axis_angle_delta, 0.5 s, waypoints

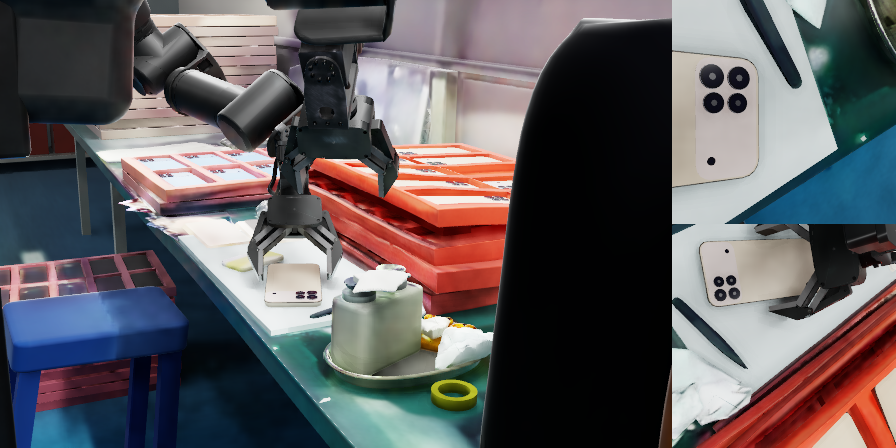R 226 -276 189, 29 47 -84, 85 -53 -1, 89. L 233 -104 19, -22 -57 -79, -93 37 -1, 91. Camera -166 -1130 403, 40 88 -26, 91 -41 1

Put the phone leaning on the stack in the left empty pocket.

right rotation: 0.97 -0.22 0.10 0.1; gripper: 8.9
left position: -0.2 0.0 -0.2; rotation: 0.93 -0.29 0.24 0.3; gripper: 6.7
